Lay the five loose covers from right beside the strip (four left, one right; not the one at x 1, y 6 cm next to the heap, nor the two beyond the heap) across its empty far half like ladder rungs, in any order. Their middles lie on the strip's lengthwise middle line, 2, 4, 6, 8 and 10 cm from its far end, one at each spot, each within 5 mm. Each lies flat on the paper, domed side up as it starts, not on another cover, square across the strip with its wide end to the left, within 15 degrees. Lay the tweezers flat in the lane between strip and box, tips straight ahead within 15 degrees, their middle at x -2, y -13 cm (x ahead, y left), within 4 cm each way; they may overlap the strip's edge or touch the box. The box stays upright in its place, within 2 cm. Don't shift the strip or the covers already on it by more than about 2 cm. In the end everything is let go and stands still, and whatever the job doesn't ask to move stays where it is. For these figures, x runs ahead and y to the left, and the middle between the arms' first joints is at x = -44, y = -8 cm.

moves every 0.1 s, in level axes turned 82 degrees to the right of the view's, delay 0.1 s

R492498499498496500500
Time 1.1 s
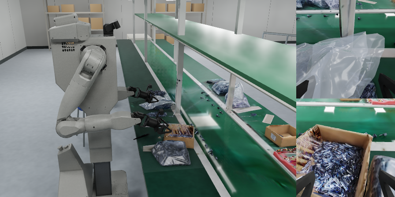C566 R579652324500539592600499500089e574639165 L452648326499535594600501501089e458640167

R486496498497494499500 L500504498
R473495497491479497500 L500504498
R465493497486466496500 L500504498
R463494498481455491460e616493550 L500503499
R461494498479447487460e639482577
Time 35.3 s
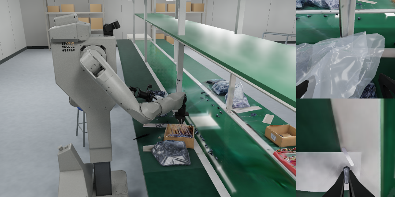C566 R516680360496600501518500598007e590620279 L452648326499535594600501501089e458640167

R500499502
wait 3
R499500499
R497499497
R497500497
R498500498
R498500498e495505495
R499500498e495505495
R497500498
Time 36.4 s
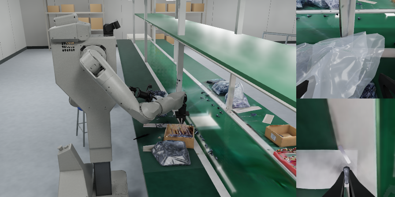C566 R516678361497600502518499598007e590620279 L452648326499535594600501501089e458640167

R498502496
R500502498
hold
hold
hold
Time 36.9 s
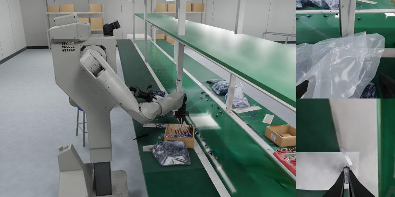C566 R515679360496600501518499598007e589621279 L452648326499535594600501501089e458640167

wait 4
R499500499
R499499497
R499500497
R499501497
R500501499e496505496
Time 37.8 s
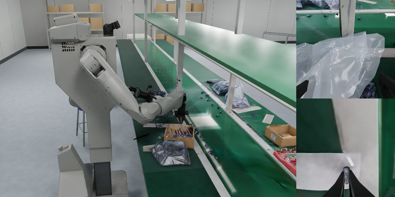C566 R514678359496600502517499599007e589621278 L452648326499535594600501501089e458640167

R501501499e496504496
R499501499
R499501498
hold
hold
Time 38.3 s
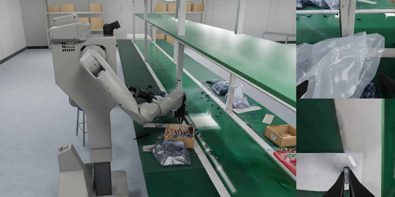C566 R515679359496600501518499598007e589623277 L452648326499535594600501501089e458640167

hold
hold
R500500501500501500514
R500500501500501500509
R500496500500500500505 L508498499497505500500
R500492500 L516496498494510500500
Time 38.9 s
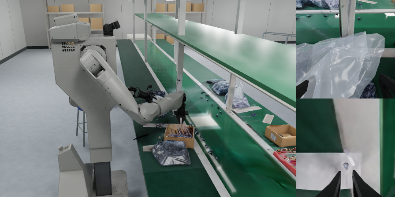C566 R514678359496600502518499598016e589623277 L452649326499536593600501501089e456640167

R501480500 L527496500486524503460
R501472501e501500500 L532495502480536505460
R506456501506501503500 L533497504476546510460e373491570
R510446499510501505500 L535499504472554514479e349475598
R525449489510500506500 L539503503469563520495e330452628
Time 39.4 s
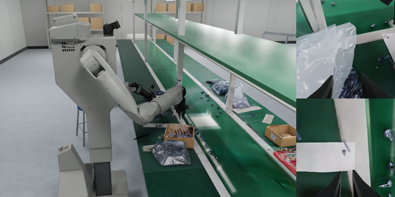C566 R515663360494600507518494598016e591623276 L463649326525552582595501470036e438640175

R539461482510500505500 L539507502466572526500e321428660
R556475479509501504500 L536511502466581535500e322405688
R564483479507502503500 L531514501466590543500e335387712
R565492477505501502500 L524519500468598552500e356377726
R564496476503500501500 L516526499470607561500e382372736
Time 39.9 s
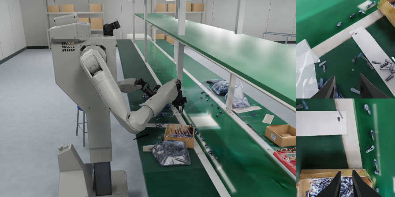C566 R536645353485596523520480596016e611625262 L480647329549560563577503436033e415637196

R564501475 L507534500475616570500e408372738
R565504475500500500500 L501542500480625579500e433373740
R561505477e537493456 L495550502487636587500e454375739
R558508477 L491557506495646593500e475378736
R543509481 L487566509505657598500e492382731
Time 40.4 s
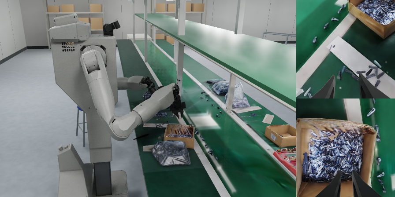C566 R567643343483595526521477595016e630623242 L497644330561564546553509416033e401630218

R530509485 L485576513516667602500e508386725
R514505492 L483589517526677603500e522392716
R503502496 L481601522536687604500e535399708
L474609523538684602500e542407694
L468617524540681600500e549416681
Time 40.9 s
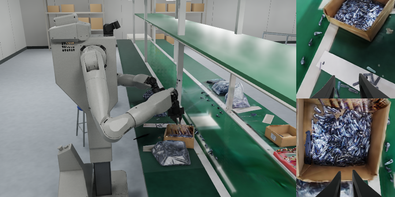C566 R578646338484596524521479596016e637621233 L508644330567567532528518406033e395622237

L460616524539675598500e552423668
L454614524539667596500e554431655
L449611525538660593500e556438642
L444607525536652590500e557445629
L440602525535643587500e557452617
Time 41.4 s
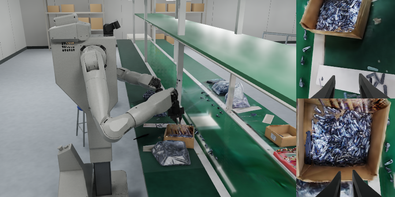C566 R578646338484596524521479596016e637621233 L515648330566573517492529405033e394613253

L438596526533633583500e556460604
L437589526531622578500e555467591
L439579526529609572500e552474578
L442567527526594564500e547480564
L448552528522575553500e540486549
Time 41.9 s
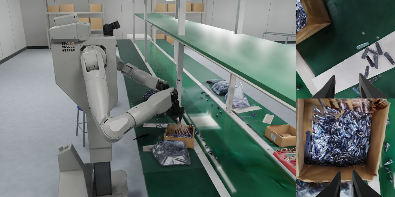C566 R578646338484596524520479596016e637621233 L510663329541591496429530436033e398605269

L461533526516553539500e530491534
L478514520509529523500e519494520
L497500510503508506500
L504495503
hold
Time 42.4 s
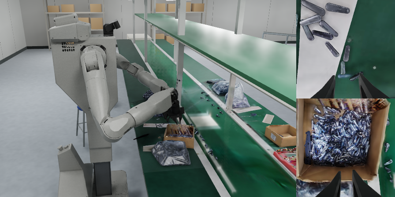C566 R578646338484596524520479596016e637621233 L499674335499600500401499489033e408602280

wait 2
L501507501501499496500
L503514501501498491500
L500514500501499494500
L495514497499499498500
L498509498
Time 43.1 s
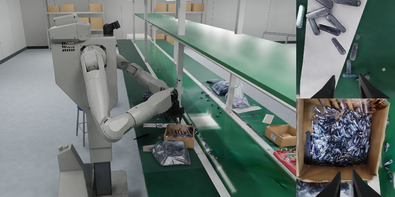C566 R578646338484596524520479596016e637621233 L500676337508600503401509487033e406603278

L501506498
L501505498
L501506499
L501507499
L501507498
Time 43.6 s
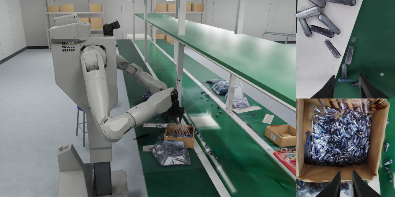C566 R578646338484596524520479596016e637621233 L499679337509600502401509486033e406603278

L502505497
L502503497
L502502498
L502501499
L502501499
L502501498
L501501498
L501501499
L501501499
L501501499
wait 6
L501502499
L501504499
L501503499
L501503499
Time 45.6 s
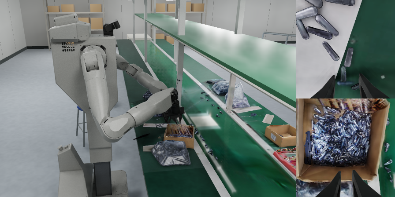C566 R578646338484596524520479596016e637621233 L499680337508600502401508487033e407604278

L501503499
L501503499
L501503499
L501503500
L501503499
L501503499
L501503499
L501503499
L501503499
L501503499
L501503500
L501503499499500505500
L501503499499500510500
L501503499499500508500
L501502500
L500502500500499499473
L500502500500499499473
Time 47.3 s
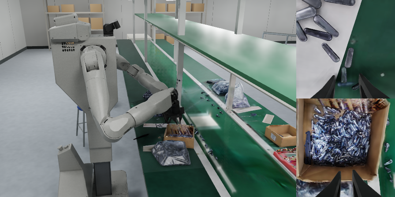C566 R578646338484596524520479596016e637621233 L500680337500600502401500488027e410604280

L495502499500499502486
L490502499499499503500
L493496499
L493491499
L494492500500500501506
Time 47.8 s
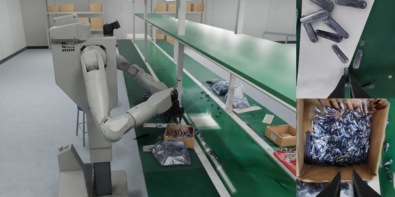C566 R578646338484596524520479596016e637621233 L502680337502600501401502488007e411604280

L500493504
L503493506
L504493505
L504493505
L504493505
L503495504
L502497502
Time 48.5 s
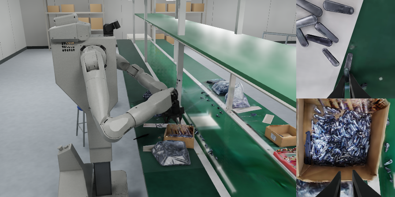C566 R578646338484596524520479596016e637621233 L500680336499600500401499488007e410604280

L501498502
L501499501
L501499501
L500499501
hold
L503496505500496500500
L506493509500492500500
L510492516500478500500
L513495519500468500500
L515499517500463500500
L514504512499463500500
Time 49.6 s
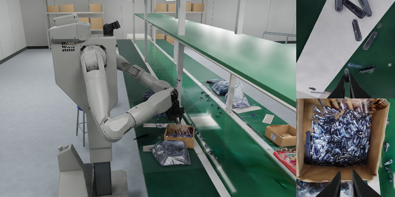C566 R578646338484596524520479596016e637621233 L503675344500600503411501454007e415605282

L513506510498463500500
L512507511498463500500
L514505514499462499500
L515504515499462499500
L514506514499472500500
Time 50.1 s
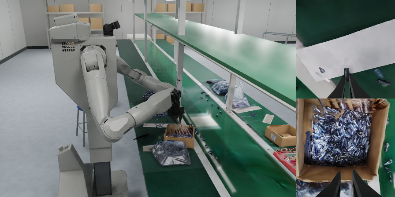C566 R578646338484596524520479596016e637621233 L508676352499600502460502408007e425611283

L513508511499482500500
L508507506499492500500
L504507499
L501504499
L500503499
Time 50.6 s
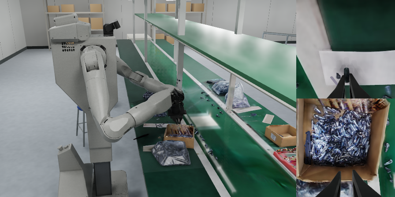C566 R578646338484596524520479596016e637621233 L513678356499600501482500402007e433614284

L499502499
hold
L499502499
L500502499
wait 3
L499500498
L499500496
L499501495
L499501496
L499501498
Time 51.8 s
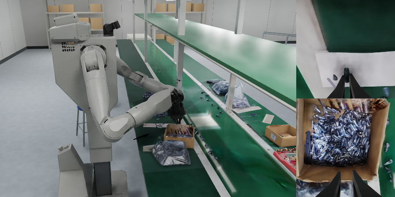C566 R578646338484596524520479596016e637621233 L513679355499600500482500402007e432614283

hold
hold
hold
L499500499500500500514
L499500499500500500509
L499496500500500500505
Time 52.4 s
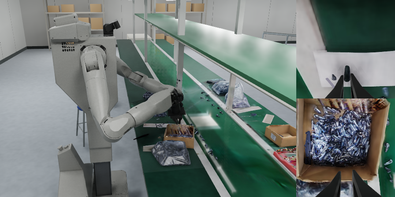C566 R578646338484596524520479596016e637621233 L512679355499600500482500402013e432614283

L500492500
L498489498500506500500
L494488495500511500500
L489489495501526500515
L484493492500538500515
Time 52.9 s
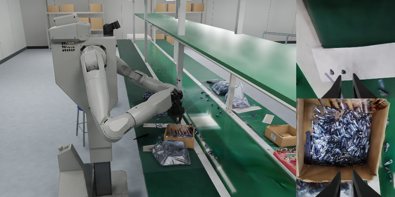C566 R578646338484596524520479596016e637621233 L511675353500600501470501405018e428612283

L484497491500544501510
L484497493500544500500
L487496495501545500500e479478507
L487495495501545500500e480478507
L487495496501545500500
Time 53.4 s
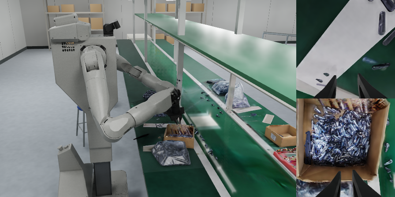C566 R578646338484596524520479596016e637621233 L505675347499600500411499454030e418605285

L488495497501544500500
L486497496501544501500
L486499493500545501500
L485499492500544500500
L484500492500542500500
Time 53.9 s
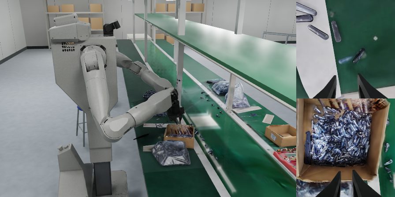C566 R578646338484596524520479596016e637621233 L500675344501600500405501533030e411596287

L484500496501530501500e492424535
L486497500502526501500e497427535
L487495503502521501500e499440527
L489494502501516501500e500455520
L491495503501510501500e500471512
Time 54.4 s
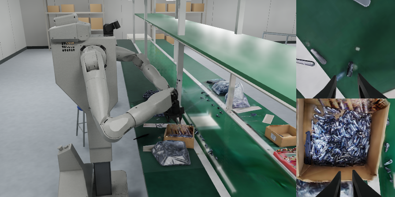C566 R578646338484596524520479596016e637621233 L495677340501600499421501561030e407581293

L496494506502504501500
L502494506
L502499500
L502499499
L502500499
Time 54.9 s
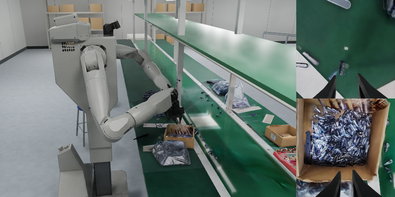C566 R578646338484596524520479596016e637621233 L493676342500600501425499566030e407574296

hold
hold
hold
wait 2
L501504497
L502509494500501500500
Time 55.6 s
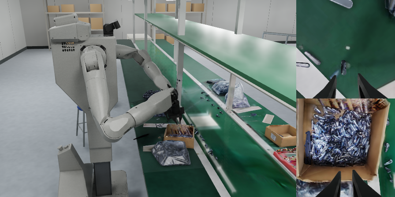C566 R578646338484596524520479596016e637621233 L494676342500600501425499566030e407574296

L503511494
L501511495
L501509497
L499507500e501510496
L499506500e500509496
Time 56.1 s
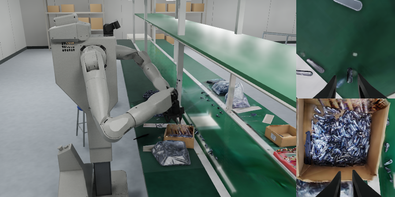C566 R578646338484596524520479596016e637621233 L495680340500600501426499567030e408577296

L499506498
L499504499499500500477
L498503500499500500477
L498503499500500500487
L498503498
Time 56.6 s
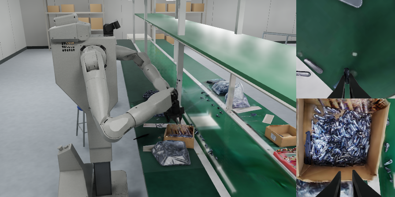C566 R578646338484596524520479596016e637621233 L495680340500600501426500567007e408578295

L498498499
L498492499
L499493499499500500507
L499495499
L499495504
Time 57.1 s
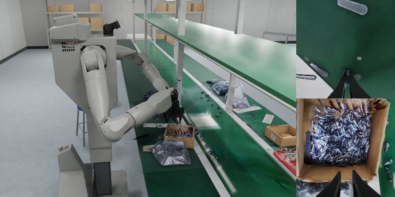C566 R578646338484596524520479596016e637621233 L495680338500600500426500568007e408578295

L499496503
L500498501
L500498501
L500498501
hold
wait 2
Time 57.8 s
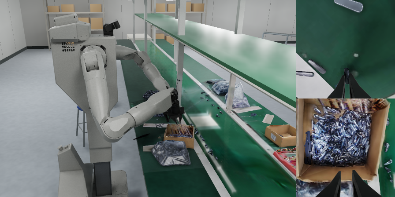C566 R578646338484596524520479596016e637621233 L495679339500600501426500568007e408577295

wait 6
L504499502500495500500
L508497505500490500500
L511498508501476501500e506525493
L516497509501464500500e508535489
L517503502499454499500e509541485
L512511495497452500500
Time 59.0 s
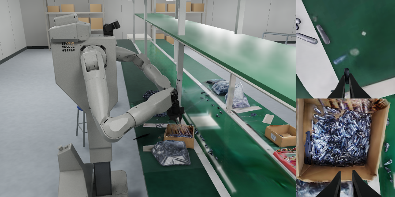C566 R578646338484596524520479596016e637621233 L499674345501600504406499535007e410583294

L511513494497454500500
L512507500499456500500e512531488
L514500505500456500500e514531488
L514502504500454499500
L513507499498454499500
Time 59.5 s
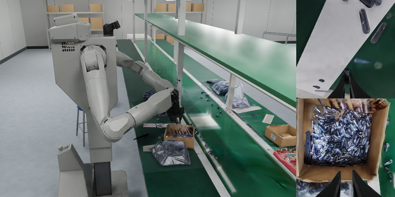C566 R578646338484596524520479596016e637621233 L504676347500600502411501455007e415597289

L513507499498454500500
L514506500498455500500
L517503502499456500500
L517503503499468500500
L516505502499480500500e520517495
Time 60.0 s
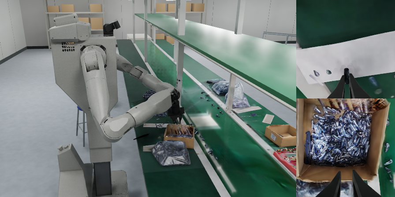C566 R578646338484596524520479596016e637621233 L509678349499600501469501405007e422606286

L510505501500491500500e514514494
L505506498
L503506495
L500504497
L500502498
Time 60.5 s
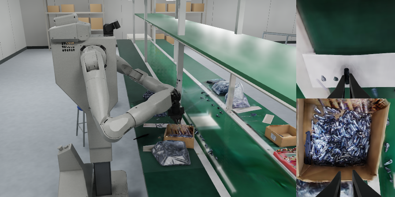C566 R578646338484596524520479596016e637621233 L513678350500600501482501402007e427610285

hold
hold
L501500499499500500514
L501500499499500500510
L500496500500500500505
L500492500
